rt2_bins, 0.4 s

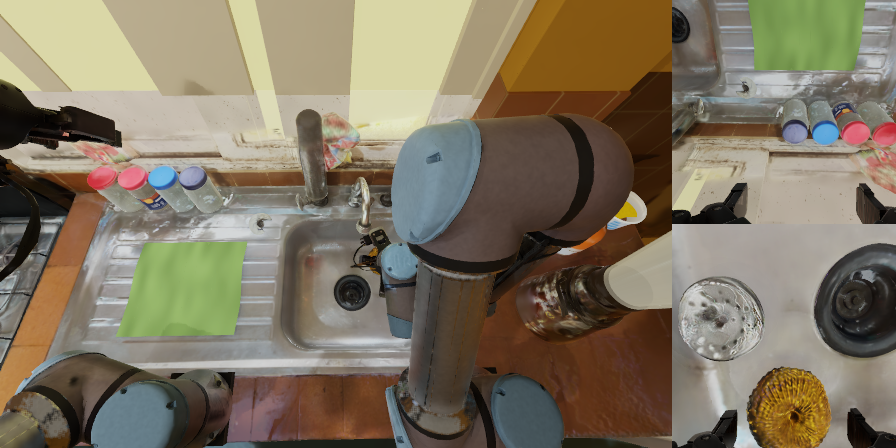R 357 -154 -91, 30 -5 -95, 16 99 0, 88. L 379 359 434, 48 0 -87, 0 100 0, 87. Camera 69 -1 770, 44 -1 -90, -2 -100 0

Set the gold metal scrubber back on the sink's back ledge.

0 134 127 102 127 124 128 0 128 128 128 128 128 128 1
